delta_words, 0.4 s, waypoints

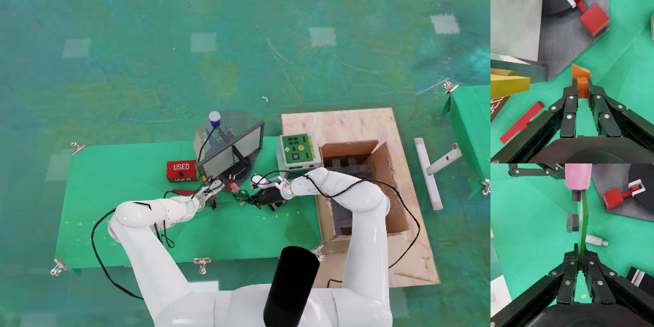R 10 1349 375, -61 79 5, 42 27 87, 4. L -159 1410 415, 16 91 38, 69 17 -70, 12. Camera 1468, -1 93 38, 100 1 0

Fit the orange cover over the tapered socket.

R right 0 tipaway 0 close 4 L right 9 up 5 near 6 tipaway 12 cw 10 tipright 7 close 12
